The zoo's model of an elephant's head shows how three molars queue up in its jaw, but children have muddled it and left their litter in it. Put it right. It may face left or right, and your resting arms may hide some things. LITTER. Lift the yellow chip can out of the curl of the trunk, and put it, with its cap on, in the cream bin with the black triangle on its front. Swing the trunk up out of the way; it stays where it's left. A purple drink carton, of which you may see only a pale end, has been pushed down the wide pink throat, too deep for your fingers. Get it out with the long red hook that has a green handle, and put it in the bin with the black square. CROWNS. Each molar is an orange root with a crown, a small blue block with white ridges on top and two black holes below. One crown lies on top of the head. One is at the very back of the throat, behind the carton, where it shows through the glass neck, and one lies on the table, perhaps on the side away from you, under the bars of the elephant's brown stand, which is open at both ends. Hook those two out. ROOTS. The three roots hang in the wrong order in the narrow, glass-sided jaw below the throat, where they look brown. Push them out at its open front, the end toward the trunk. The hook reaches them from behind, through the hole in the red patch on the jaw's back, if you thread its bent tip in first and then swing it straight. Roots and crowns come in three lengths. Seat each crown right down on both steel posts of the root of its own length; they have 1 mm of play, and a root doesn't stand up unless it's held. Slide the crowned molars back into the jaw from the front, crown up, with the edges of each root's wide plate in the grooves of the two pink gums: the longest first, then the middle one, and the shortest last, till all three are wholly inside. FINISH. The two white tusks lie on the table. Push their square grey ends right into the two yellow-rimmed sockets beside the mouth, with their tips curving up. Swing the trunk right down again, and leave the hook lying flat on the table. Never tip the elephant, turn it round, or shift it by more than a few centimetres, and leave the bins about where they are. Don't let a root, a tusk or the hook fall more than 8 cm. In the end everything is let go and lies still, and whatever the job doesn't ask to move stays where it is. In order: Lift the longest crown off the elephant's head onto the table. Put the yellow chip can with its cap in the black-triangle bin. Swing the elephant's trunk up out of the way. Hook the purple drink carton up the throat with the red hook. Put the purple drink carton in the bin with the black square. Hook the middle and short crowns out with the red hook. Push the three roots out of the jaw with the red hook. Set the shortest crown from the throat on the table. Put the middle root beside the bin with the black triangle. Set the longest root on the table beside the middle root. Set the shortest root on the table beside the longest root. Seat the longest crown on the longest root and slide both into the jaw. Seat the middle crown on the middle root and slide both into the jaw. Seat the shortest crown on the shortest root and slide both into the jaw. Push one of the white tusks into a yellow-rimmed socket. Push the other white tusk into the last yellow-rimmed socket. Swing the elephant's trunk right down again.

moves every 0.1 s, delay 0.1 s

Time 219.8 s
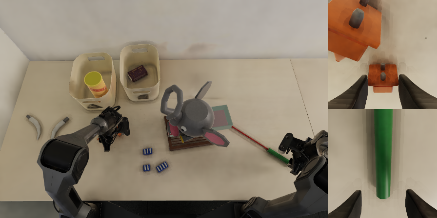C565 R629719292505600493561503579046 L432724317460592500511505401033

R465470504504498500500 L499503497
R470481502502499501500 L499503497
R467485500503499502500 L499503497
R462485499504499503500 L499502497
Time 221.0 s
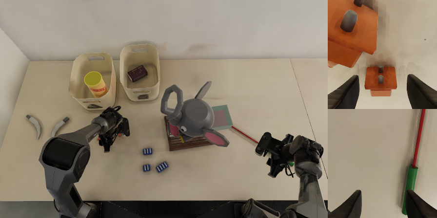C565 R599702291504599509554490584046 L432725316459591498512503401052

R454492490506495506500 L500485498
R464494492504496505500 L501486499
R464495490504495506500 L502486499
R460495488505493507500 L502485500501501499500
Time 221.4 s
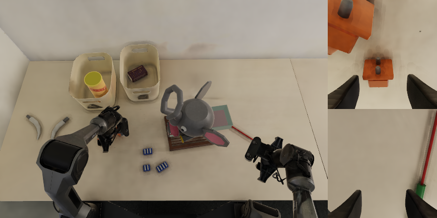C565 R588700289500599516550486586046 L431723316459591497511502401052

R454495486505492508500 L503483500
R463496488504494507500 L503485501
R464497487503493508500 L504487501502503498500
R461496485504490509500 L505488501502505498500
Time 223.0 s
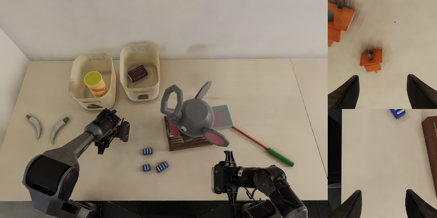C565 R542693274458590512501488599046 L435713313463593505489501401052

R465489507499485505500 L513490506501507496500
R463493510499485504500 L515490509501507496500
R459498513498484503500 L516491511501507496500
R457500515498484502500 L517491512500507497500
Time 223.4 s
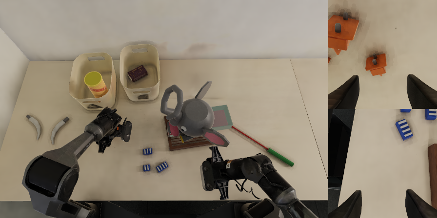C565 R532692276455589501484491598046 L438712314466594507482501402052

R458505517499485501500 L517494511500507497500
R459510517499486501500 L516496510499507497500
R459514517499486500500 L516497509499507497500
R468510513499490501500 L513497508499505498500
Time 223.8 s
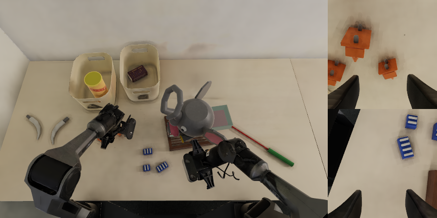C565 R520696281458590489468496595046 L442710318470595509476502403052

R470514512499491501500 L511500507499506498500
R470519512499490500500 L511502507500506498500
R467523512499489500500 L511503507500507498500
R473518510499492500500 L511502507501506498500
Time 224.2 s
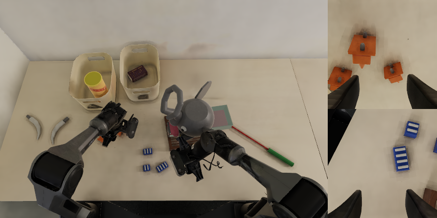C565 R512703285462591482458500591046 L444711319471595509471500404052

R477516508500493500500 L511502508502506498500
R480515506500494501500 L511501509502505498500
R482514505500495501500 L511501509502505498500
R484512505500495501500 L510500508502504498500
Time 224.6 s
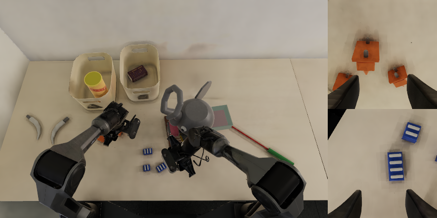C565 R506711288465591478451502587046 L446712320472596510466500406052

R485509504500496501500 L509500507502504498500
R486506503500497502500 L508500507502503498500
R487504502500497502500 L508500506502503498500
R488504502500497502500 L508499506502503498500
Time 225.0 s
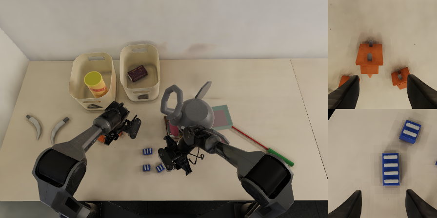C565 R504715290467591477448503586046 L447713321473596510464500407052

R488504502500497501500 L508499506502503498500
R488504502 L508499506502503498500
R489502501 L507499506502503498500
R491499501 L507499505502502498500
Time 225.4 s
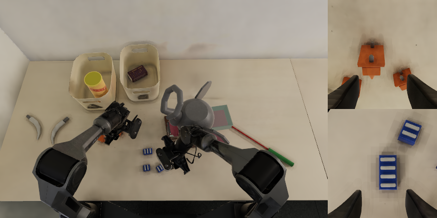C565 R502718290468591475447504585046 L447713321473596511463500407052

R492497501 L507499505502502499500
R492496501 L506498505
R493497500 L506498505
R493497500 L504498504
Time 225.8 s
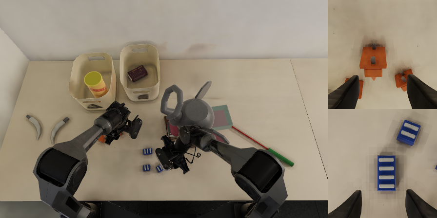C565 R502718290468591476447504585046 L448713322474596512462501408052

R494498499 L503499502
R496498500 L502500501
R498499500
hold
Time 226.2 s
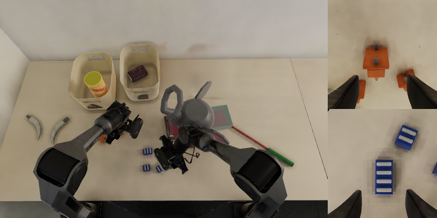C565 R500717290467591476446503584046 L449713322474596513461502408052

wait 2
R497506498 L500505501501500502500
R494513496 L500509503502500504500
R492516495500501500500 L501512503502500506500
R493516496 L499512503502500506500
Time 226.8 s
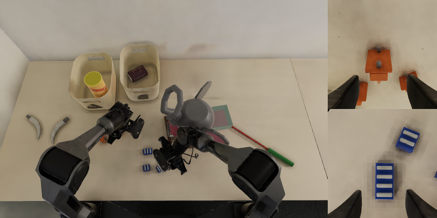C565 R499719290467591475446503584046 L450714323473595514460502408052

R496514496 L498510502502500505500
R499510496 L498506501501499504500
R501509495 L498505499501499503500
R501509495499501499500 L498506499501499503500
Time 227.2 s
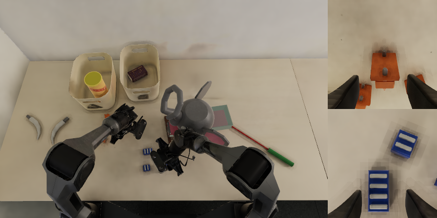C565 R496723290466591476447502585046 L450718325468593516460502408052

R500510495 L497506500501500504500
R500511494 L497507500501500504500
R500511494 L497507499500500504500
R502508495 L497505498
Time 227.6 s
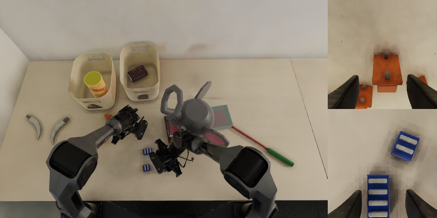C565 R495725289465591477447502585046 L450719325466592518460503408052

R503505496 L497503498
R504503497 L497502498
R504503497 L497501498
R504503497 L498501498
R504503497 L498501498
R503503497 L498501498
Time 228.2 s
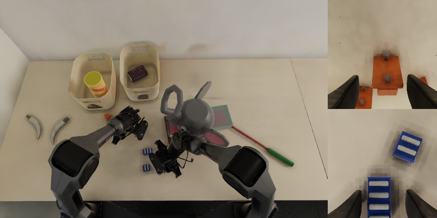C565 R495726288466591476447502585046 L450720325465592518460502408052

R502502498 L498501498
L498501498
L499501498
hold
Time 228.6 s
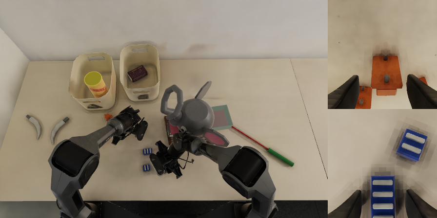C565 R496727288466591476447503585046 L450720325464592518460502408052

hold
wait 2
R500500500500501500472 L499500500500500500474
R500500500500501500472 L499500500500500500474
R500500500500501500486 L500500500500500500487
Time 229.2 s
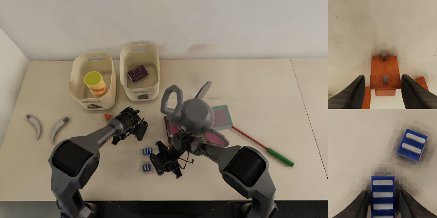C565 R496727288466591476447503585029 L450720325464592517460502408036

R500499501500500500494 L500500500500500500494
R500499501500500500494 L500500500500500500494
R500499500500500500494 L500500500500500500493
R501482500500503501504 L503485493504499498490
R502465499500506503500 L506471486507499496504
